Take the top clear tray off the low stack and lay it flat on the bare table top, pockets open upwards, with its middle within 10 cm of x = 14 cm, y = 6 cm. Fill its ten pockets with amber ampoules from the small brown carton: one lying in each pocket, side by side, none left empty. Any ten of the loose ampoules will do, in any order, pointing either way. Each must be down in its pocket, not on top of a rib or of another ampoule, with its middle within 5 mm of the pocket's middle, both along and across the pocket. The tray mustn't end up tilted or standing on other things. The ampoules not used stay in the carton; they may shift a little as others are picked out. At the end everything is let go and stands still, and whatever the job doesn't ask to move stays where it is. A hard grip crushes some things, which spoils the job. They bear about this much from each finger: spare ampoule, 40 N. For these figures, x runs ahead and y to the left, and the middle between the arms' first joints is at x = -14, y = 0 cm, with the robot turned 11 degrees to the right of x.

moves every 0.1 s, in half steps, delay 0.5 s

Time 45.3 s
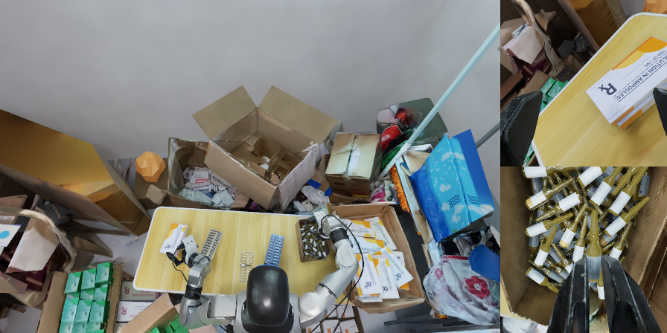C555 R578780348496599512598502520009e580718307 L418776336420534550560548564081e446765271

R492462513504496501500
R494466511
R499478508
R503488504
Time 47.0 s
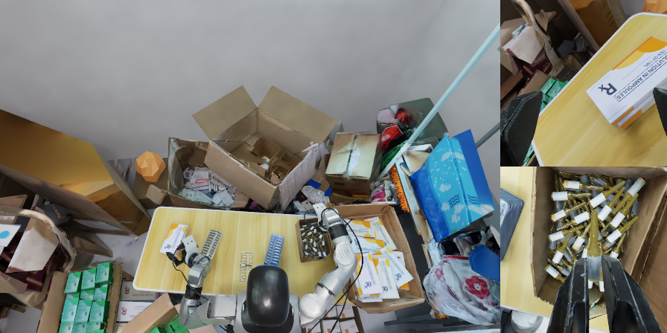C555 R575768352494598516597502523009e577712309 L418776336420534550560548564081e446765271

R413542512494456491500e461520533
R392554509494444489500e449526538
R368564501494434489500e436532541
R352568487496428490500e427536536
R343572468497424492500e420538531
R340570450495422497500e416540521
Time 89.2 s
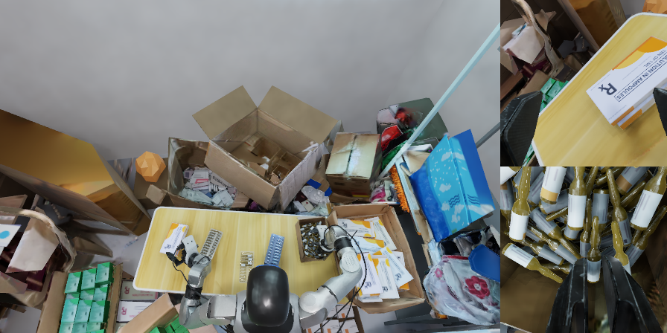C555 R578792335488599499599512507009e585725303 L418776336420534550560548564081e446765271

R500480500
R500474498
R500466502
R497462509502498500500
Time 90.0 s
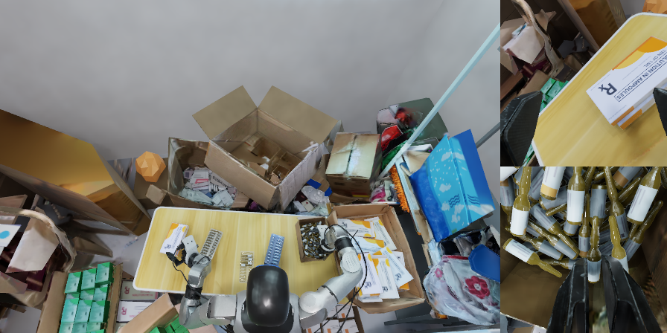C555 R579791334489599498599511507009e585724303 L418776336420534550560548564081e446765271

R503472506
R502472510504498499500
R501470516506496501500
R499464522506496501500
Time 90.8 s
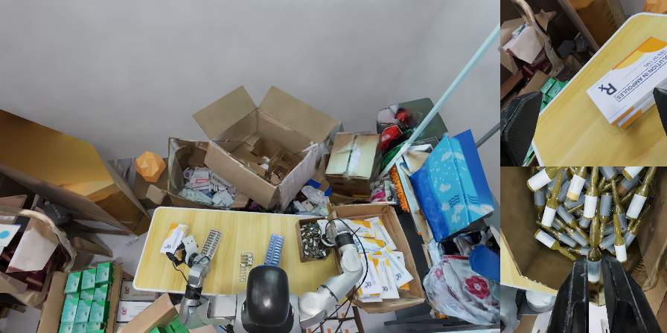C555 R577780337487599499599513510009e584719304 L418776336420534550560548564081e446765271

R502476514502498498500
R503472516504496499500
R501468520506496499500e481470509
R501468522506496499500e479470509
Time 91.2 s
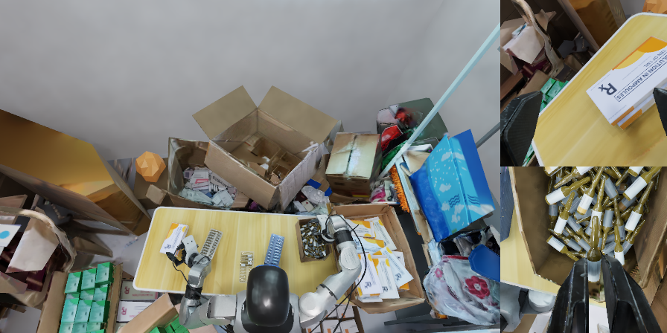C555 R576775341486599502598514514009e582716306 L418776336420534550560548564081e446765271

R499470520
R501474516502498500500
R506476515
R507484509
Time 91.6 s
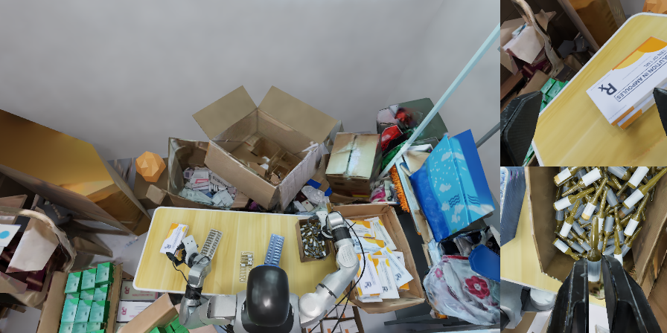C555 R576771343486599503598514516009e579714307 L418776336420534550560548564081e446765271

R507490505
R505490503
R505490505
R505490505
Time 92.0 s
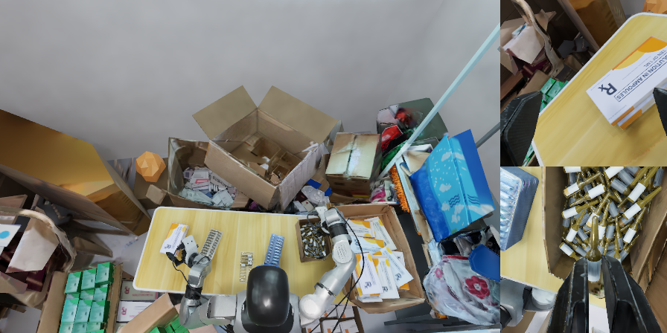C555 R574767347484599504597515519009e576710309 L418776336420534550560548564081e446765271

R507494503
hold
hold
hold
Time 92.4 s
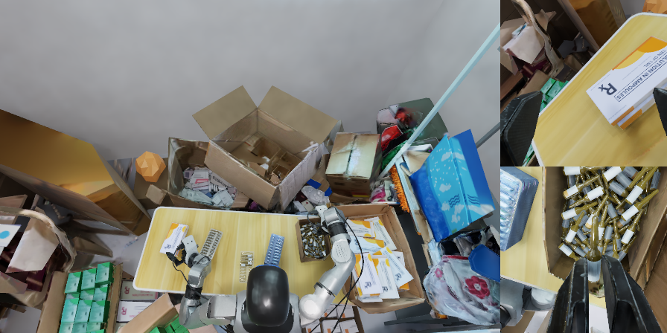C555 R575767347485599504597514519009e575710309 L418776336420534550560548564081e446765271

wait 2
R496502501500496500500e498500502
R485508506499490496500e489504510
R468518515498478490500e477508520
R449530522497466484500e462514528
R433540527497456480500e453520534
R421550525499448478500e443526535
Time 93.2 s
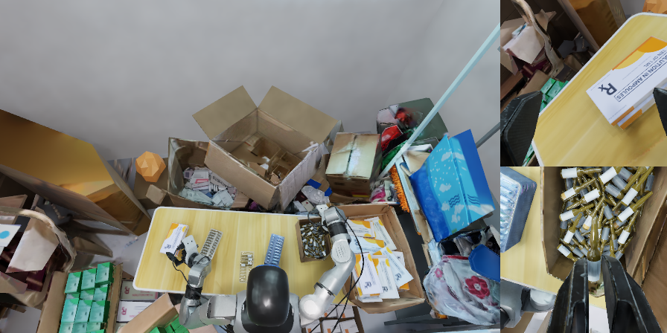C555 R575766348486599505597513519009e575710310 L418776336420534550560548564081e446765271

R404556523501442478500e434530533
R390558520503436479500e427534528
R376562512505432483500e421538523
R368562501508432487500e419540515
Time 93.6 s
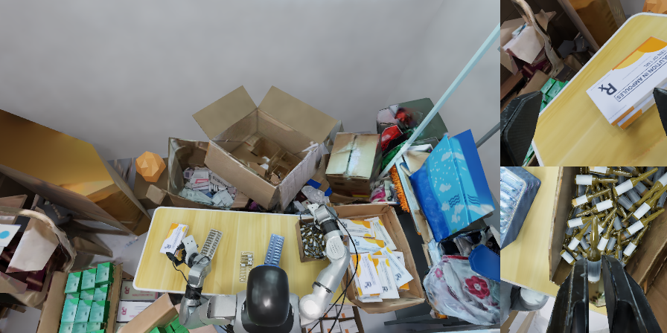C555 R569769350492600502594507533009e570711313 L418776336420534550560548564081e446765271

R358562486509432491500e418540507
R354560473507432495500e419540499
R361554463508436499500e424538492
R369548456509442503500e433534486
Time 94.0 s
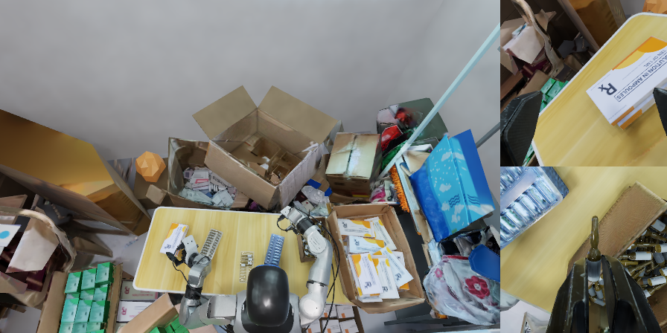C555 R550779354504600501575496566009e557717319 L418776336420534550560548564081e446765271

R385540449507450505500e443530483
R401532449505458507500e453524483
R424524457503468508500e465518485
R451516469501480506500e480514489
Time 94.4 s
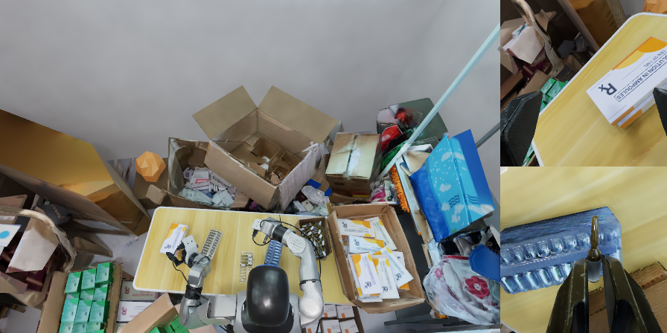C555 R524790350509599508540490591009e542723320 L418776336420534550560548564081e446765271

R477510481498490502500e491508495
R490506489
R495504493
R495504495
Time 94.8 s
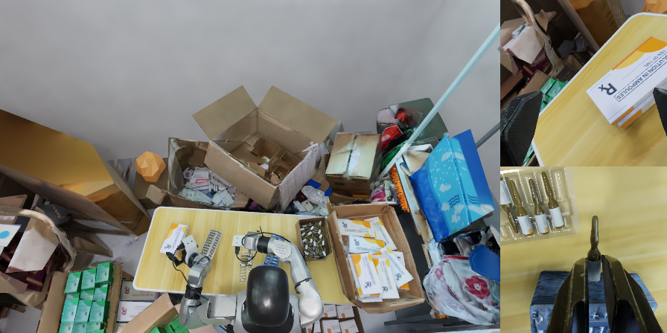C555 R504796342503599514511486598009e531728317 L418776336420534550560548564081e446765271

R497504494
R497504494
R497504494
R497502496
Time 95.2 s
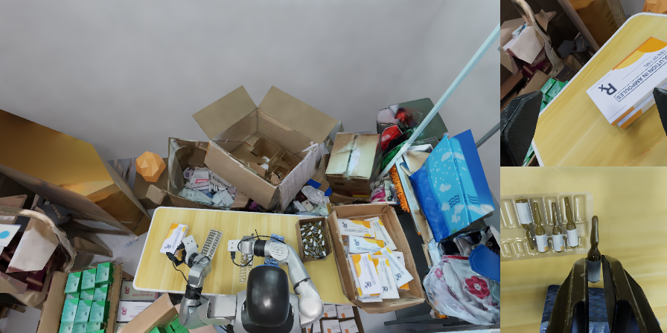C555 R500797340501599514505486599009e529729316 L418776336420534550560548564081e446765271

hold
hold
R500510498
R500516500
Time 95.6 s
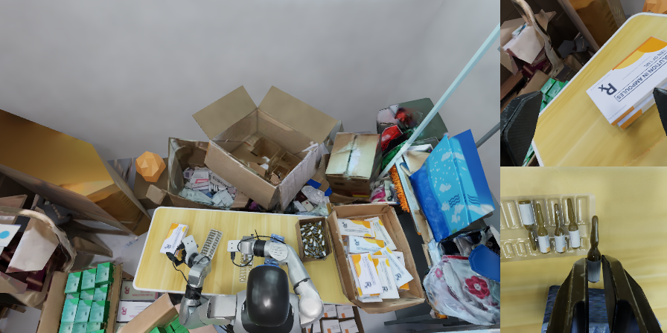C555 R500798339501599514505486599009e529730316 L418776336420534550560548564081e446765271

R500518502
R503516504
R503516504
R503516504
R503514504
R503512504
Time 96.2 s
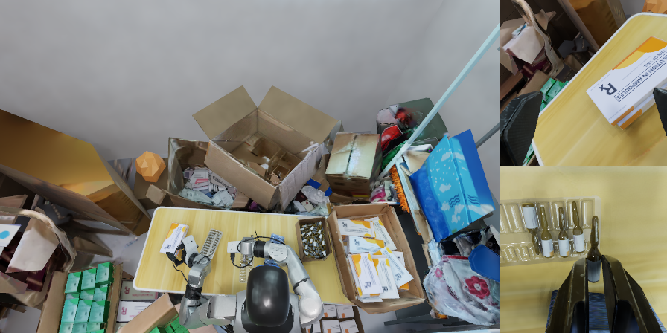C555 R499800339500599513505487599009e529731315 L418776336420534550560548564081e446765271

R502510502
R502510502
R502510502
R502510502
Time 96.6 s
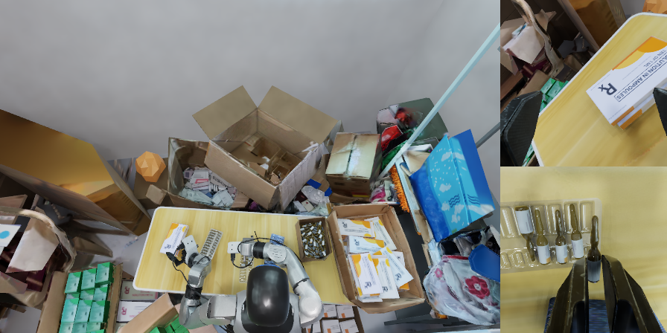C555 R500803339500599513505487599009e528733315 L418776336420534550560548564081e446765271

R504510501
R504510501
R502510502
R502510502
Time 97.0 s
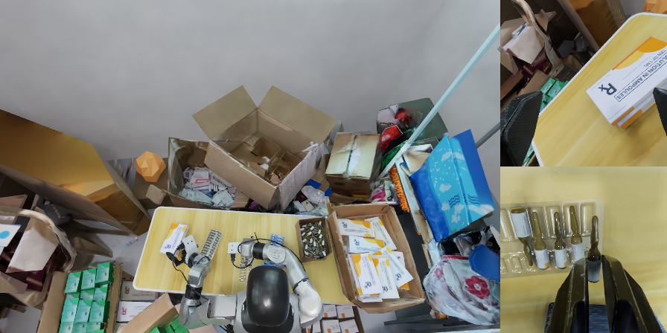C555 R499804339500599513505487599009e528734314 L418776336420534550560548564081e446765271

R502510502
R502508502
R502506502
R502504502
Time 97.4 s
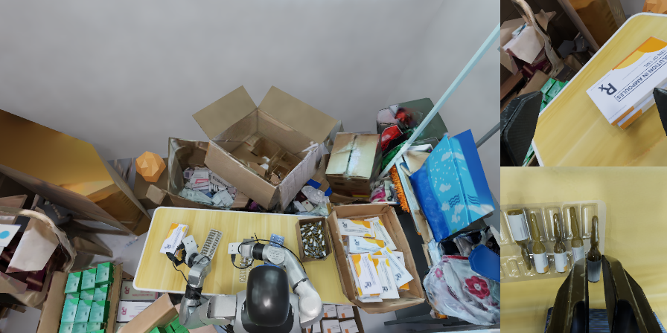C555 R500806339500599513505487599009e527736314 L418776336420534550560548564081e446765271

R502502502502500498514
R502502502502500498505
R504502499
R504502501
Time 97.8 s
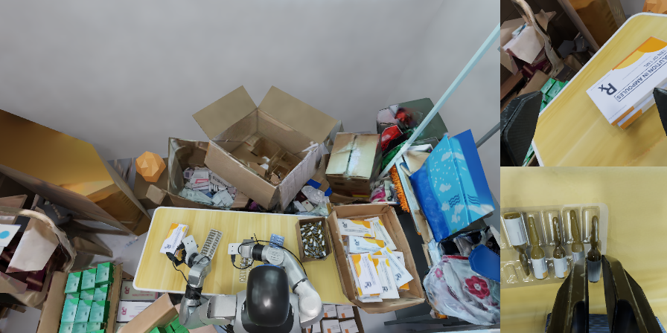C555 R500808339500599513505487599009e527737313 L418776336420534550560548564081e446765271

R504500499
hold
hold
hold
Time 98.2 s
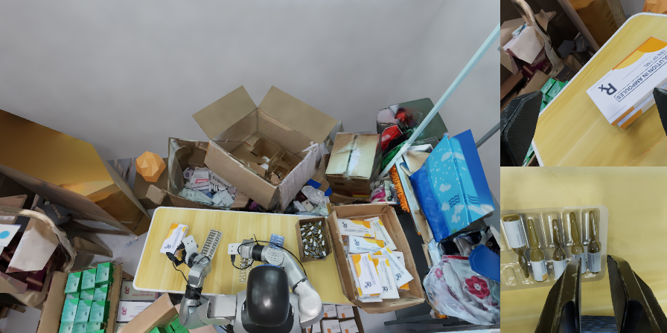C555 R499808339500599514505486599016e526737313 L418776336420534550560548564081e446765271

hold
hold
hold
R493488505497498505500e505490505
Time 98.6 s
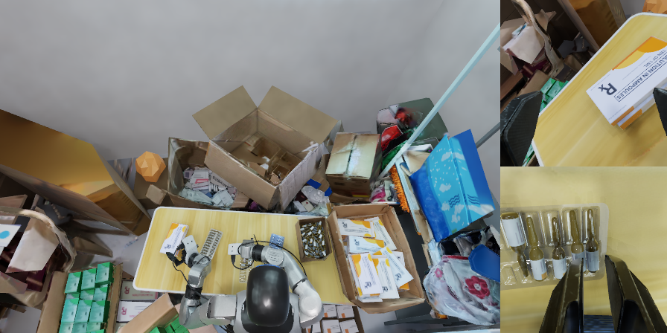C555 R500808339500599514505486599014e527737313 L418776336420534550560548564081e446765271

R477454518495490517500e515464518
R456408527493480530500e527432528
R440374520490468536500e533410527
R436372494487462534500e531412517
R451402484490468526500e522434509
R471450482492482515500e511468502
R484482486495492507500
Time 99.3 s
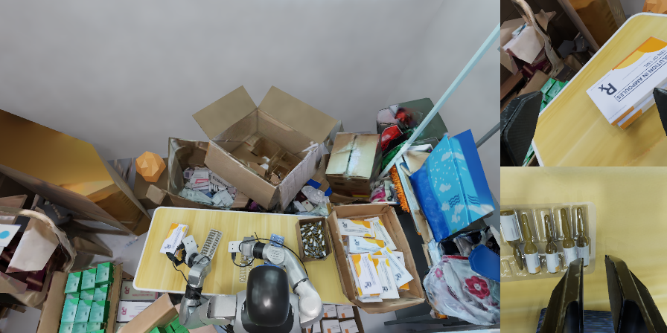C555 R499803342496599514503487599014e528733314 L418776336420534550560548564081e446765271

R489492496
R492492501
R492490501
R492490501
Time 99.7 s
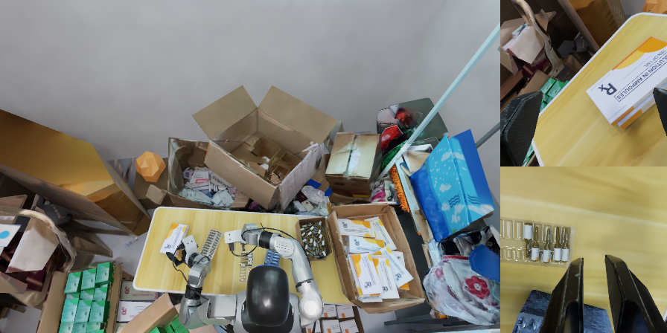C555 R491784344478597507487490599014e533720318 L418776336420534550560548564081e446765271

R494492501
R496496501
hold
hold
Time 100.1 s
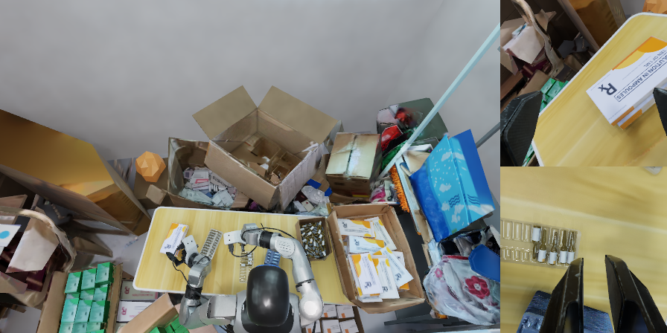C555 R491783343477597505486492599014e533719318 L418776336420534550560548564081e446765271

R504496510500500502500e507500503
R517490532503502508500e521500507
R538482561508500511500e542502512
R570478584512500510500e563504514
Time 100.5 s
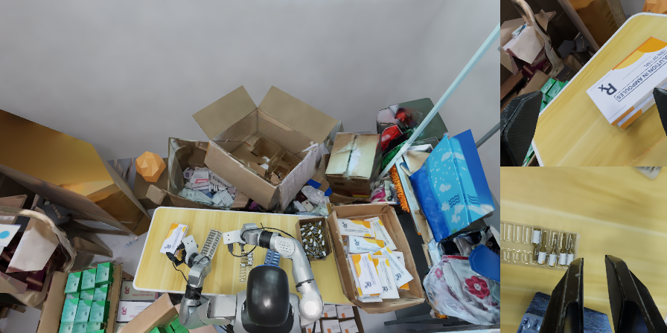C555 R490782343476597505485491599014e534719318 L418776336420534550560548564081e446765271

R604478593515496508500e579506512
R638480592516492499500e590506506
R667488573515488490500e595508497
R694498548508486476500e593510487
R708504520503488467500e590508480
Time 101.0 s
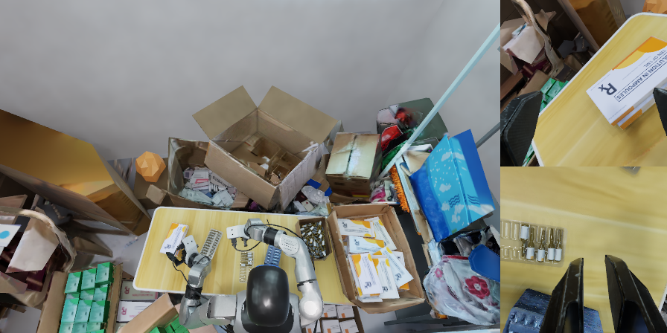C555 R494780350471595507488489599014e539718319 L418776336420534550560548564081e446765271

R701508492496488462500e579506473
R682508473490488463500e566504471
R645508467489490469500e549504476
R593506473491494479500e530502483
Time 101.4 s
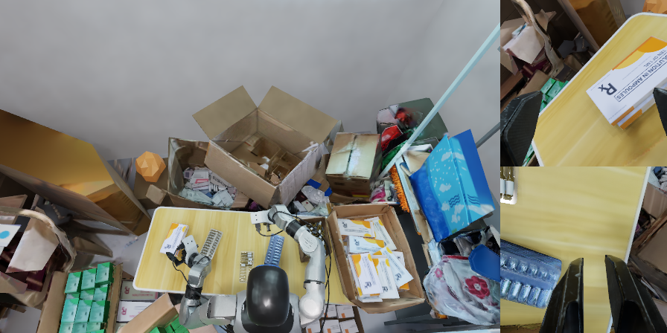C555 R521776366471594515487481597014e555719319 L418776336420534550560548564081e446765271

R542504485494496489500e513502492
R513504494497498494500
R508504497
R504506497
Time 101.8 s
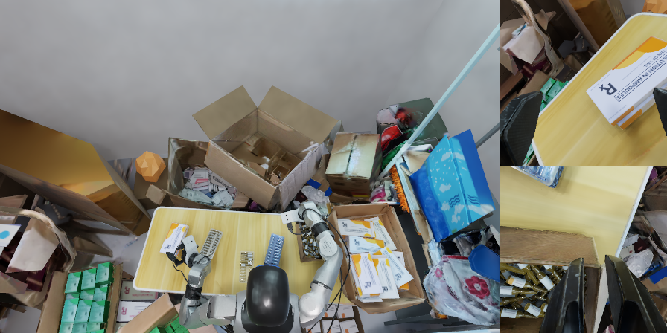C555 R557776365490599512480486597014e569720315 L418776336420534550560548564081e446765271

R504506497
R504506497
R502504498
hold
